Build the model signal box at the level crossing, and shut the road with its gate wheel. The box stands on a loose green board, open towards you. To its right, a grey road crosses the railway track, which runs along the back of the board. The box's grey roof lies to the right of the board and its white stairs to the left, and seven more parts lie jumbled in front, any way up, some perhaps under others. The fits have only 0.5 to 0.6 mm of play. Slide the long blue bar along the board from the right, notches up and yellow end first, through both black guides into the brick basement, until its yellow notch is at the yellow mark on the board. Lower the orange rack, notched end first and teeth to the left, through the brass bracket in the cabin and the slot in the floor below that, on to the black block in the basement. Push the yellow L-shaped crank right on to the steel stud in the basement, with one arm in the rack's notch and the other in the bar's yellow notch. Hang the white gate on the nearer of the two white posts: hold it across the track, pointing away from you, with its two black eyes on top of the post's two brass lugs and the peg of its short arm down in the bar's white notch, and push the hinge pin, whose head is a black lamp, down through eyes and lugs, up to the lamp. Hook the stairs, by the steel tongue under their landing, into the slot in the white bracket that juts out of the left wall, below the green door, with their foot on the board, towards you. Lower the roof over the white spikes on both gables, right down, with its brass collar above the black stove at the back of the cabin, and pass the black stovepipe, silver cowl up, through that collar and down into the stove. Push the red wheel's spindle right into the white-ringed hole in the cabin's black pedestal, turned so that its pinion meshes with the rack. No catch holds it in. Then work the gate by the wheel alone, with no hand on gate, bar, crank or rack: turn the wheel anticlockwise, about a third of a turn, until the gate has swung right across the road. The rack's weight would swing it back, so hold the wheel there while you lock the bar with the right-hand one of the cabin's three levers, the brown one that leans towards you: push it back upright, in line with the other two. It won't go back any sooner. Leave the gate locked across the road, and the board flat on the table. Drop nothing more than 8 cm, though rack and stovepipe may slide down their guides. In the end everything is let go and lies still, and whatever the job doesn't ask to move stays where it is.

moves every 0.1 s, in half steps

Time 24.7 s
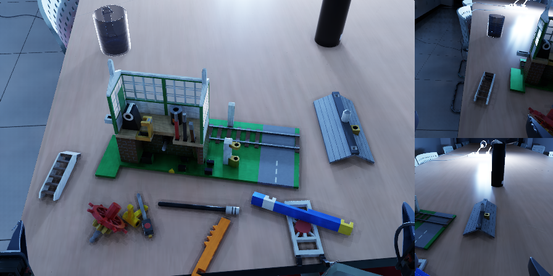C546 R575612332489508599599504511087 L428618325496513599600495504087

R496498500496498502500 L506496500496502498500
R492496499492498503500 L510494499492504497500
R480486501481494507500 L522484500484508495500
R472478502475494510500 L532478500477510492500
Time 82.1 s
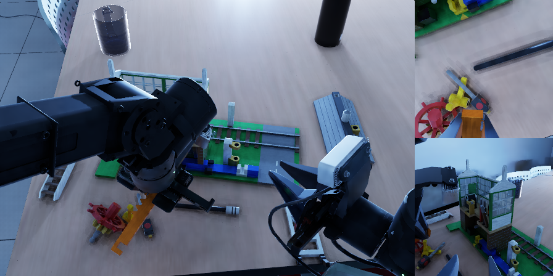C546 R523609343427501568568504573022 L481627348495591542586525456016

R502504498 L521482572538494475490
L517474571538494475490
L513468571540494475490
L511460567540496475490
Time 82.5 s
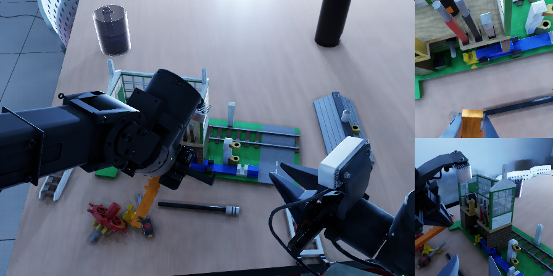C546 R523609343427502568568504573022 L483624360506580560591520464016

L507456565540496475490
L504448560542494475490
L502444556542494475490
L498438552544494475490
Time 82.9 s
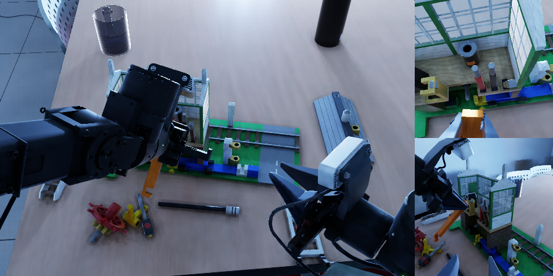C546 R523609343427502568568504573022 L483617369513562577595515472016

L492432550544494475490
L487426543544494477490
L485422537546494477490
L482420529546496477490
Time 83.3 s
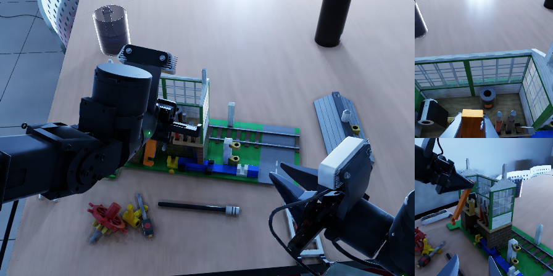C546 R523610343427502568568504573022 L480609375516543589597509478016

L478418524546494479490
L489438517531496484490
L487444509529498486490
L484448505529498488490
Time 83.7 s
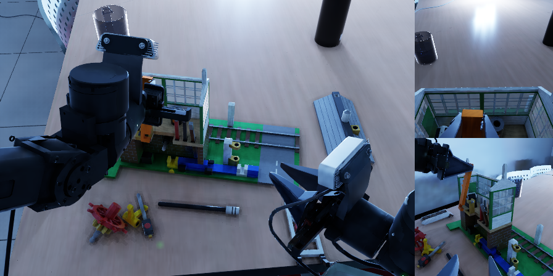C546 R523610343427502568568504573022 L476599378516523596598504483016

L482442505529496488490
L490450505523498490490
L490458503521498489490
L490466501521498491490
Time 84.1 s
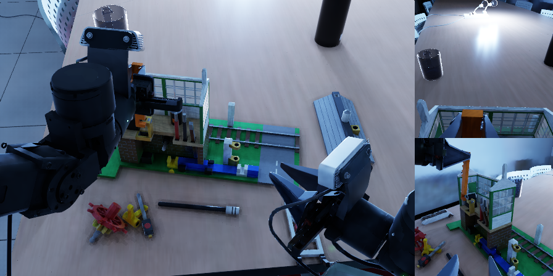C546 R523610343427502568568504573022 L473594379514512598599502485016

L490466501521498491490
L492466501519498491490
L494478504517500493490
L495488508514500495490
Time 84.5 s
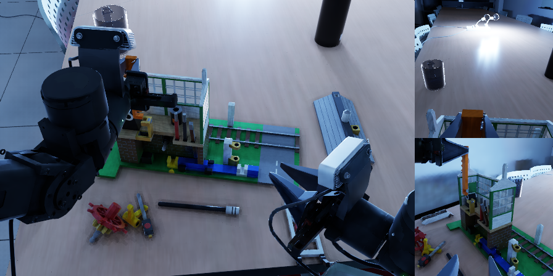C546 R523610343427502568568504573022 L471591380513505599599500487016

L499496508510500497490
L504496506508502497490
L504492502508502497490
L504490500506502496490
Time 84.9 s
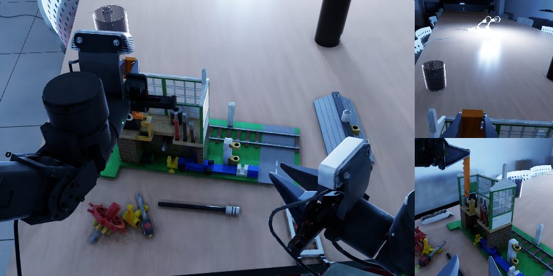C546 R523610343427502568568504573022 L471593381512503599599500487016

L502488500506502496490
L502488500506502496490
L504488500506502496490
L504488500506502496490
L504492500
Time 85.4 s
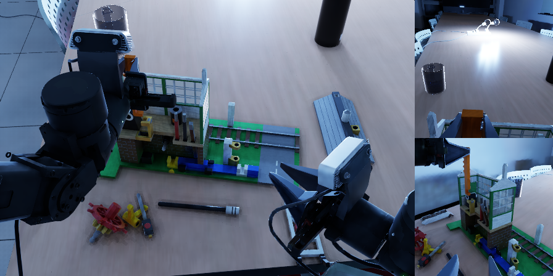C546 R523610343427502568568504573022 L471592381513501599599499487016

L502496500
hold
hold
hold
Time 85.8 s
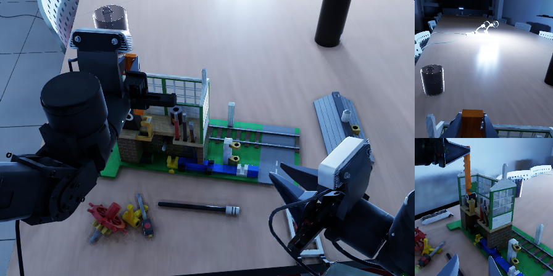C546 R523610343427502568568504573022 L471591381513500599599499487016

L502500500
L504502500502502502490
L504506500
L502510500
L500510500
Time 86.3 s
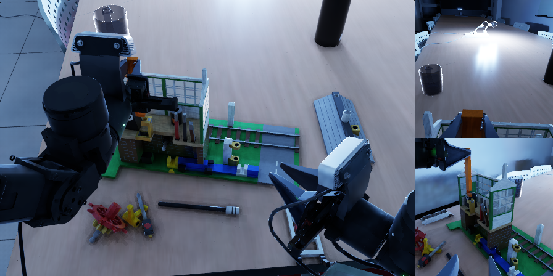C546 R523610343427502568568504573022 L472593381514500599599499486016

L500508500
L500504500
hold
hold
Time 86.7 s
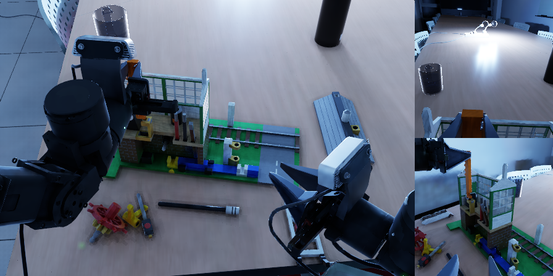C546 R523610343427502568568504573022 L472594381514500599599500486016

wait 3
L500502500
hold
L500504500
L500506500
L500510500
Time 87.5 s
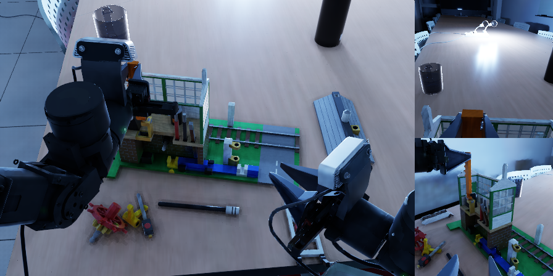C546 R523610343427502568568504573022 L472595381514500599599500486016

L500510500
L500508500
L500506500
hold
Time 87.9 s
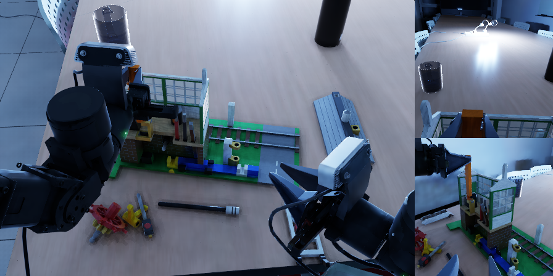C546 R523610343427502568568504573022 L472596381514500599599500486016

hold
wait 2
L500506500
L500510500
L500522500
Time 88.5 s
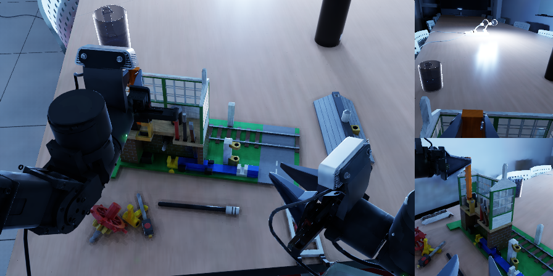C546 R523610343427502568568504573022 L472598381514500599599500486016

L500530500
L500530500
L500526500
L500524500
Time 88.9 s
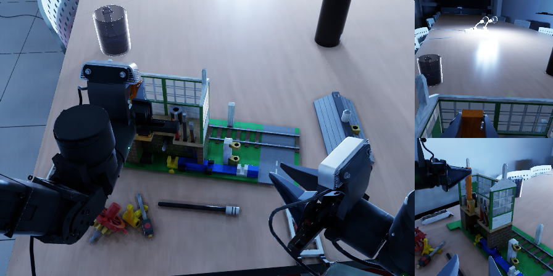C546 R523610343427502568568504573022 L472603381514500599599500486016

L500524500
L500532500
L500536500
L500524500
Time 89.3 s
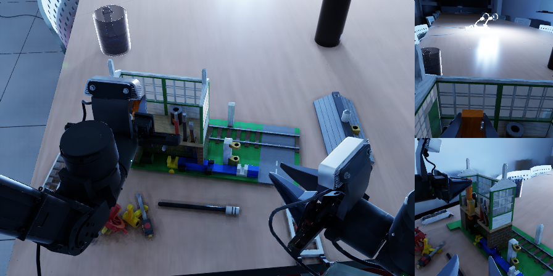C546 R523610343427502568568504573022 L472610381514500599599500486016

L500518500
L500520500
L500522500
L500516500
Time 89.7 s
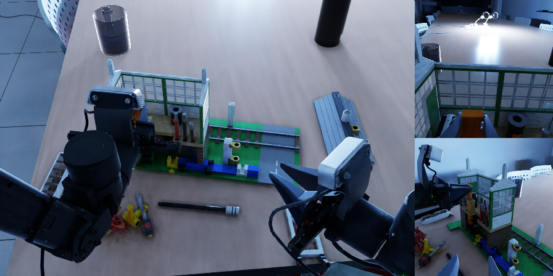C546 R523610343427502568568504573022 L472614381514500599599500486016

L500512500
L498514500
L498516500
L500510500
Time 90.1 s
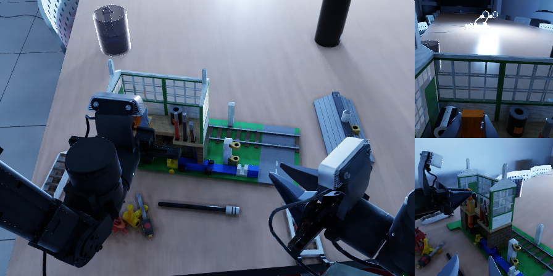C546 R523610343427502568568504573022 L472617381514500599599500486016

L500506500
L500504500
hold
hold
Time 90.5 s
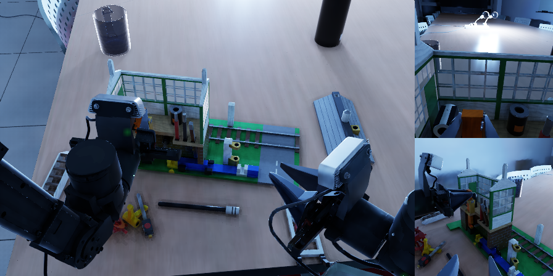C546 R523610343427502568568504573022 L472617381514499599599500486016

hold
hold
R500500500500500500540 L500502500500500498521
R500500500500500500540 L500502500500500500521
R500500500500500500535 L500502500500500500516
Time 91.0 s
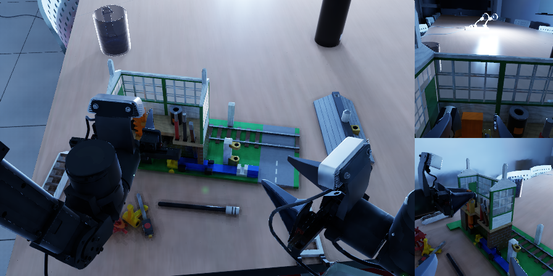C546 R523610343427502568568504573061 L472617381514498599599500486035

R498500500500500500516 L500506500
R500500500500500500506 L500506500
L500506500
L500504500
hold
L498502494
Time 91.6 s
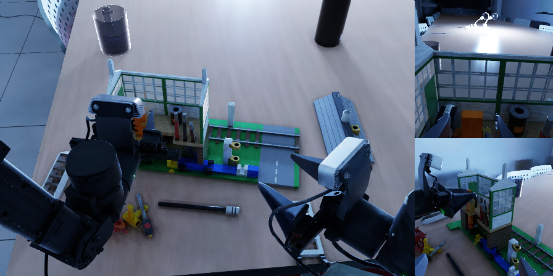C546 R523610343427502568568504573072 L472617380514499599599500486036

L499502490
L496500472
L495494458502500502500
L497496460499500510500
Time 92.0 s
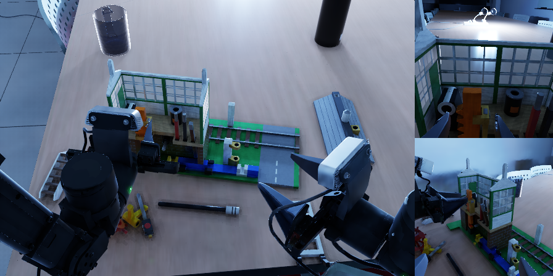C546 R523610343427502568568504573072 L471619375515501599599501485036

L500500466499500516500
L507514480494500528500
L512524495489502535500
L516526503487504541500
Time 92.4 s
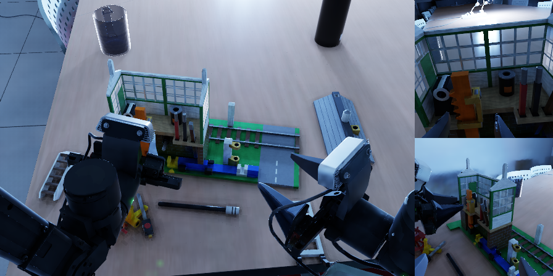C546 R523610343427502568568504573072 L473622371516508598597517482036

L516526505487506543500
R502502504498502496500 L516526503489506543500
R505506508497502492500 L516526501489506543500
R517514517493504481500 L516524499489508543500
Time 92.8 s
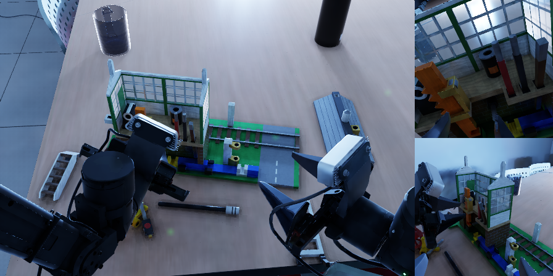C546 R524610344428505569569503572072 L476627372518521596588541475036

R523522520490504475500 L514524499487510543500
R531528514486502469500 L512522497489510543500
R535532511483502465500 L510522495489512543500
R534534506481500462500 L511520493489512541500
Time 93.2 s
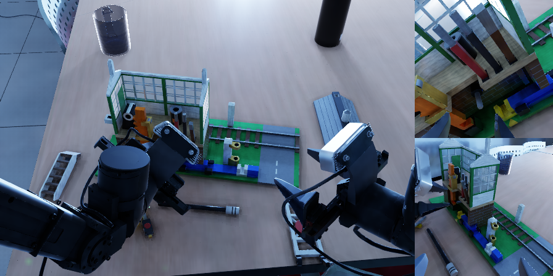C546 R530613348432523570571495570072 L479632371518533592572560464036

R530536504479500462500 L509518493489512541500
R522542506479498462500 L509516493489514541500
R515544509479498462500 L507516490489516541500
R511548511479496460500 L507516488489516541500
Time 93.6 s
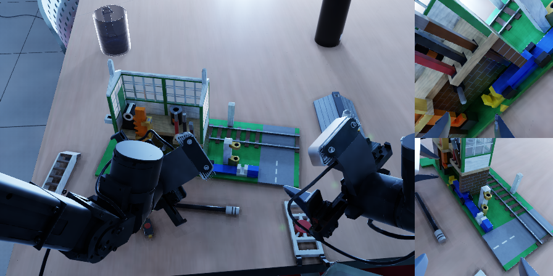C546 R534619350440546565568487572072 L481635369517545588550573453036

R509546511479496458500 L507516486489518539500
R510544507479494458500 L505512486489518539500
R510542503481492459500 L505510484489518539500
R512540495481488459500 L505510482489520539500
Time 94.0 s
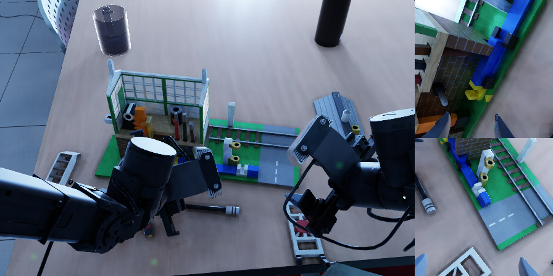C546 R535627352452567556561480576072 L483638367516555582525578442036

R515536491479488458500 L501510482489520539500
R517532487479486460500 L499508482489520537500
R517530485479484460500 L499506480489522537500
R519528481477482462500 L497506480489524537500
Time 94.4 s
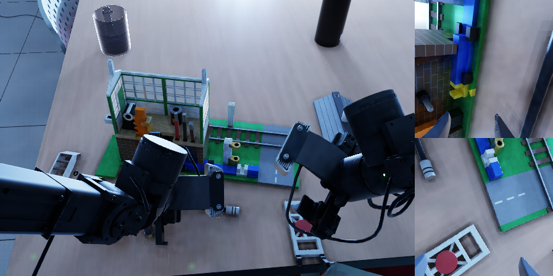C546 R538632351466584543549476584072 L483640363513565575498576435036

R522524478477482462500 L496506478489524537500
R524518474477480462500 L496504478489524537500
R522514472477478464500 L496502476487524537500
R522512472476478466500 L494500473487524535500
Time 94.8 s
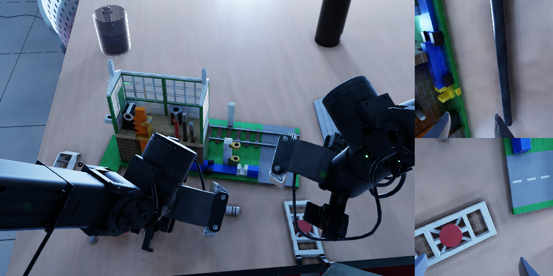C546 R541634349482594529533478592072 L483641359509573568471567432036

R520510471474478466500 L492500473487526535500
R510506477472476466500 L492498473487528535500
R499504482472476468500 L490496473487528535500
R491506483470476470500 L490496471488528533500
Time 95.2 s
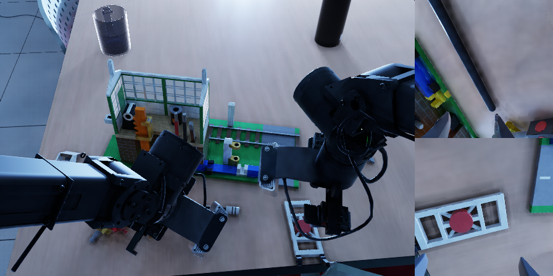C546 R541635347496599515517486597072 L482641355505579561449555433036

R487506485470476470500 L488496469486528533500
R489506483472478470500 L486494469486528533500
R491504481474480472500 L484490469486528533500
R497500482480484478500 L484490469486530533500
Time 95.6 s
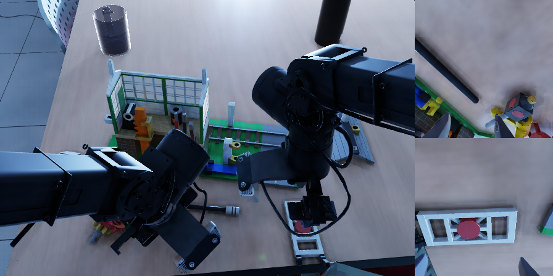C546 R537637347513599499501501600072 L481640349499585552427535441036

R501498482485488485500 L484490467484530531500
R507496484491494491500 L482490467484530529500
R507498488492498493500 L482488471486526527500
R507496490494498496500 L486490477488520521500
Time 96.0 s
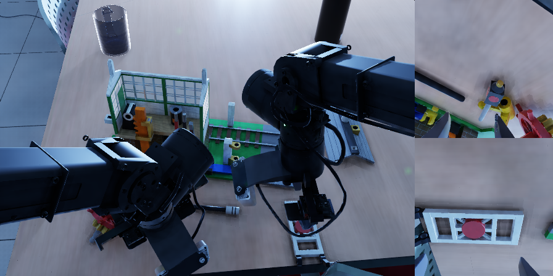C546 R537637346516599496498504600072 L479639344494589545414518452036

R507498488494500496500 L487490481491516517500
R507496488 L487490483493516516500
R507496490 L489490483493516516500
R505498492 L489492485493512514500
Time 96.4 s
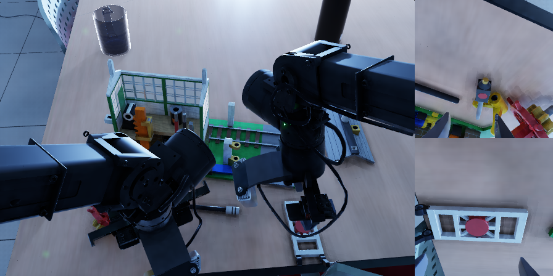C546 R537636345518598495498506600072 L478638341490591541409508460036

R502500496 L489492487493510512500
L489492487495510510500
L493494491497506508500
L494496494498504506500
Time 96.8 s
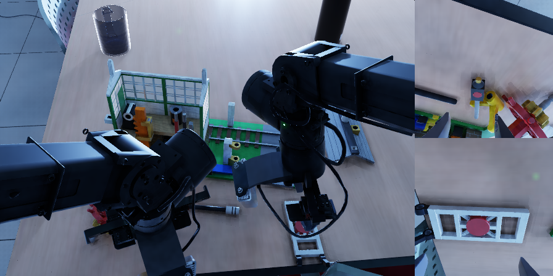C546 R537636345518598494498506600072 L477637340489591539407504465036

L494496496
L494498498
L494498498
L494498498
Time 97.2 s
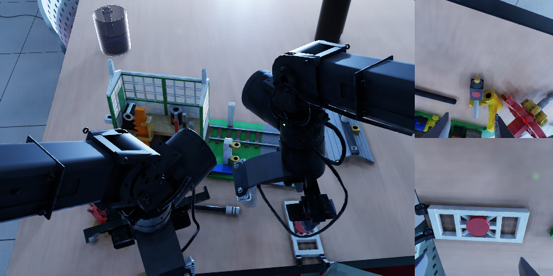C546 R537636345518598494498506600072 L477637340488591539406503465036

L496498498
hold
hold
hold
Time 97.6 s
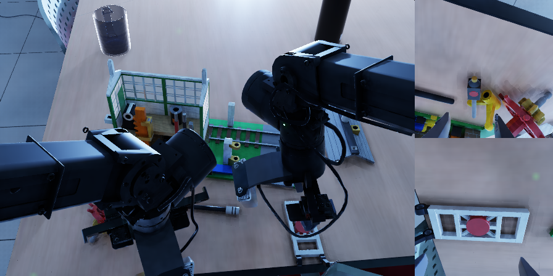C546 R537636345518598494498506600072 L476637340487591539406502465036

hold
R500500500502498500500
R498502500504496498500
R498502498504496498500
R496500500506496498500
R498498502
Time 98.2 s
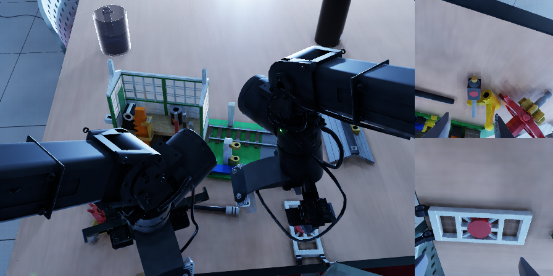C546 R537637345520598496496505600072 L476637340487591539406502465036

R498496502
R500496502
R500496502
hold
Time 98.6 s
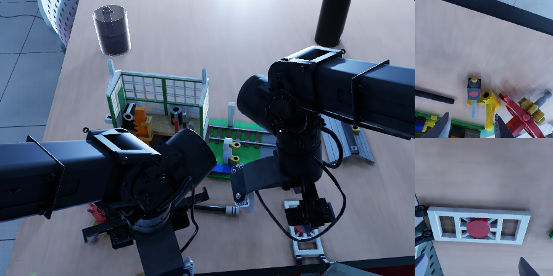C546 R537637345520598497495504600072 L476637340487591539406502465036

hold
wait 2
R502510500 L498510506
R504522500 L497520510
R504532500 L499532516502500500500
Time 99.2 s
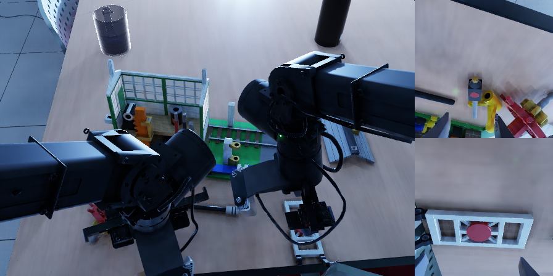C546 R537639345520598497495504600072 L476637340488591539406502465036

R504536502 L499538516
R504534502 L499534516502500502500
R504528504 L497528514
R504524502 L497524512
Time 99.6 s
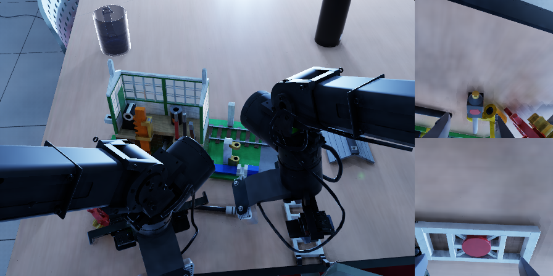C546 R538644345520598498496503600072 L476643343487591540406501465036

R502522500 L497520510
R502522500 L497520508
R502520500 L495520508
R502516500 L498516504
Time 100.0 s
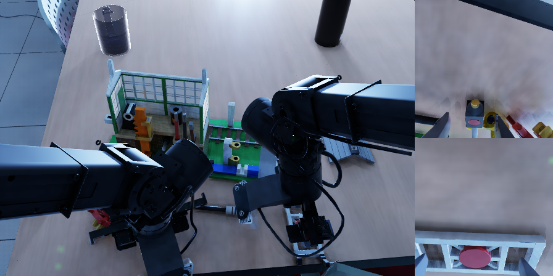C546 R539647345519598498495503600072 L475646345486591540406501465036

R502514500 L498514504
R502514500 L498514504
R502512498 L498512502
R502508500 L500508500
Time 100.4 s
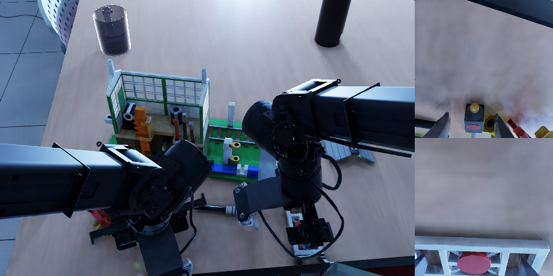C546 R539648345519598498495503600072 L475647345486591540406501465036

R500506500 L500508498
R500506500 L500508498
R500504500 L500508498
R500504500 L500504500
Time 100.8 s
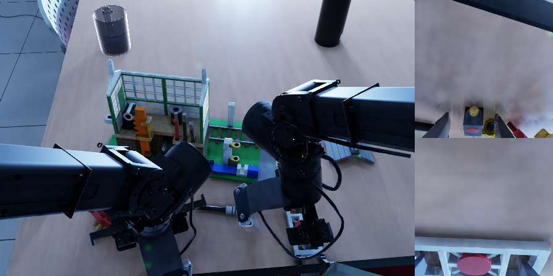C546 R539649345520598498495503600072 L475648345486591540406501465036

hold
hold
hold
hold
R500500500500500500460 L500500500502500500464
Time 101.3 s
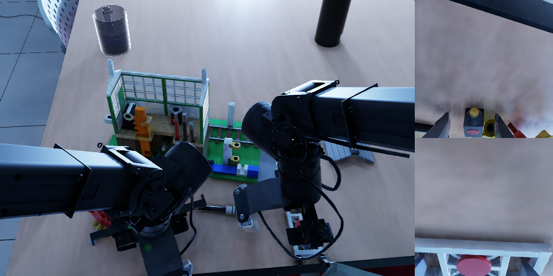C546 R539649345520598498495503600064 L475648345487591540406501465028

R500500500500500500460 L500500500502500500464
R500500500500500500460 L500500500502500500479
R500500500500500500460 L500498500500500500486
R500500500500500500460 L500498500500500500487
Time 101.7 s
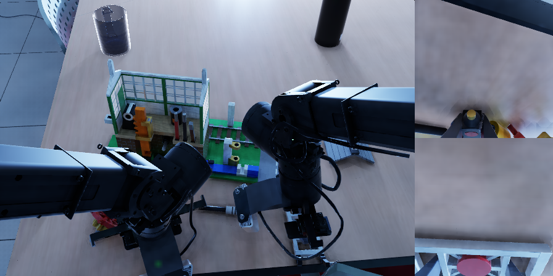C546 R539649345520598498495503600049 L475648345487591540406502465014

R500500500500500500460 L500498500500500500486
R500496500
R500492500
R500478498
R500464498
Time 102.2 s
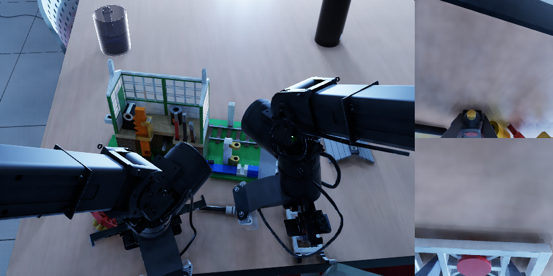C546 R539647345520598498495503600049 L475648345487591540406501465014

R496452496502504506490
R490446495503508512490
R477452490504514522490
R469462490504518530490
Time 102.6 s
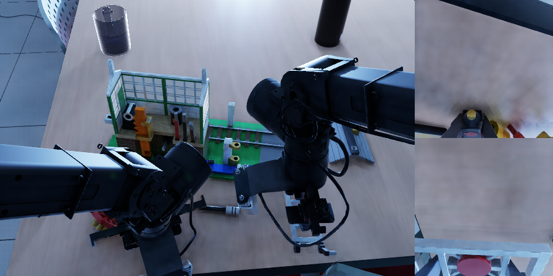C546 R536638344511599499500501600049 L475648345486591540406501465014

R461468489503520536490
R459472491503520538490
R454476503505520540490
R453482513505520542490
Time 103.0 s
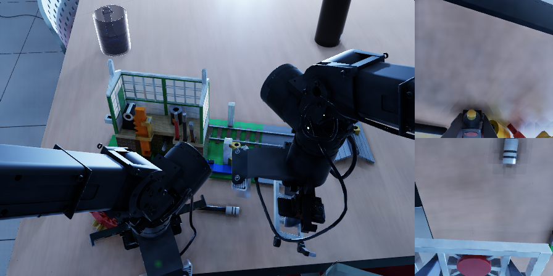C546 R530634344489599502512500599049 L475648345487591540406501465014

R452490531505518544490 L500496500
R453494543503516544490 L500492500
R454496551505514546490 L500476500
R456498551505512546490 L500464500
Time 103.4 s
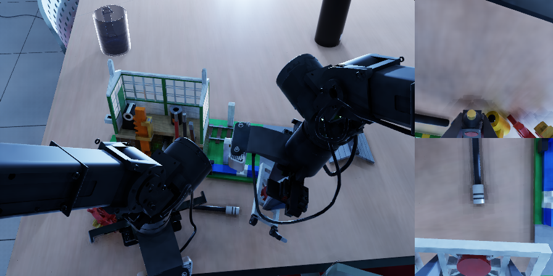C546 R523634351464593507522502598049 L475645345487590540406502465014

R460492553507510547490 L502456502504492498490
R462486555507510547490 L504456504506486496490
R468482554507508547490 L507464509511476491490
R470478552509506547490 L511472515515470487490
